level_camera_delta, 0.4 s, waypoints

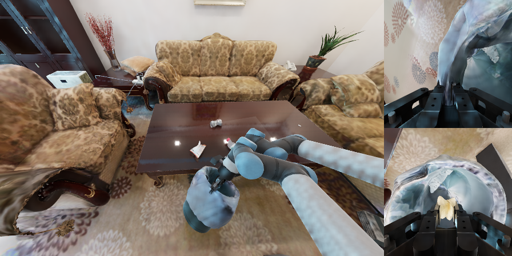R 202 651 250, -46 78 -44, 68 -1 -73, 18. L 104 608 156, -46 77 -43, 57 63 52, 6. Camera 1285, 1 72 69, 100 -1 0

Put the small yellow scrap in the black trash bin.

R464561466501500500482 L500500500500500500494
